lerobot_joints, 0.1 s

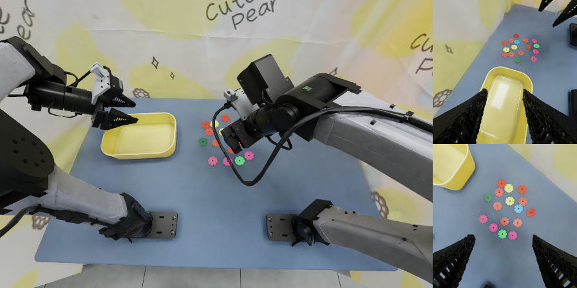R joints 37 73 56 -48 -2 -2, 236 -50 149, 33 28 -90, 62 -79 -2, 94. L joints 31 96 76 -81 47 105, 285 259 174, 24 -70 -67, -94 -34 1, 60. Camera -9 7 561, 45 2 -89, 2 -100 -1
{"right_j1.pos": 36.5, "right_j2.pos": 72.5, "right_j3.pos": 56.2, "right_j4.pos": -48.1, "right_j5.pos": -1.7, "right_j6.pos": -1.8, "right_grip.pos": 100, "left_j1.pos": 30.7, "left_j2.pos": 96.4, "left_j3.pos": 75.9, "left_j4.pos": -81.1, "left_j5.pos": 46.5, "left_j6.pos": 105.0, "left_grip.pos": 63}

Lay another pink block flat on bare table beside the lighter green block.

{"right_j1.pos": 37.4, "right_j2.pos": 71.7, "right_j3.pos": 56.0, "right_j4.pos": -49.9, "right_j5.pos": -0.3, "right_j6.pos": -0.6, "right_grip.pos": 100, "left_j1.pos": 30.7, "left_j2.pos": 96.4, "left_j3.pos": 75.9, "left_j4.pos": -81.1, "left_j5.pos": 46.5, "left_j6.pos": 105.0, "left_grip.pos": 63}
